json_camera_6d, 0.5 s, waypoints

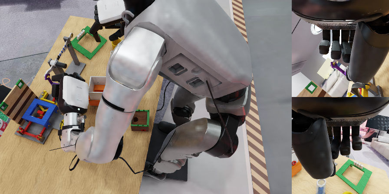R -147 -213 784, -24 51 82, -93 11 -34, 32, tips 6 92 209, -10 171 199, -14 79 131, -32 79 122, -51 87 115. L -288 -34 726, -50 -2 87, -35 92 -18, 27, tips -57 -98 195, -70 -169 185, -50 -79 119, -66 -78 108, -83 -83 96. Camera 879, 0 -49 -87
{"right": {"position": [-0.147, -0.213, 0.784], "rotation": [0.262, 0.852, -0.454, -0.935, 0.106, -0.339], "gripper": 0.032, "thumb": [0.006, 0.092, 0.209], "index": [-0.010, 0.171, 0.199], "middle": [-0.014, 0.079, 0.131], "ring": [-0.032, 0.079, 0.122], "little": [-0.051, 0.087, 0.115]}, "left": {"position": [-0.288, -0.034, 0.726], "rotation": [0.795, 0.388, 0.467, -0.345, 0.921, -0.179], "gripper": 0.027, "thumb": [-0.057, -0.098, 0.195], "index": [-0.070, -0.169, 0.185], "middle": [-0.050, -0.079, 0.119], "ring": [-0.066, -0.078, 0.108], "little": [-0.083, -0.083, 0.096]}}

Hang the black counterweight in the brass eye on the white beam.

{"right": {"position": [0.002, -0.225, 0.872], "rotation": [0.380, 0.925, 0.011, -0.890, 0.369, -0.268], "gripper": 0.040, "thumb": [0.006, 0.092, 0.209], "index": [-0.010, 0.170, 0.199], "middle": [-0.014, 0.079, 0.131], "ring": [-0.032, 0.079, 0.122], "little": [-0.051, 0.087, 0.115]}, "left": {"position": [-0.288, -0.034, 0.726], "rotation": [0.794, 0.388, 0.468, -0.345, 0.921, -0.180], "gripper": 0.034, "thumb": [-0.057, -0.098, 0.195], "index": [-0.070, -0.169, 0.185], "middle": [-0.050, -0.079, 0.119], "ring": [-0.066, -0.078, 0.108], "little": [-0.083, -0.083, 0.096]}}
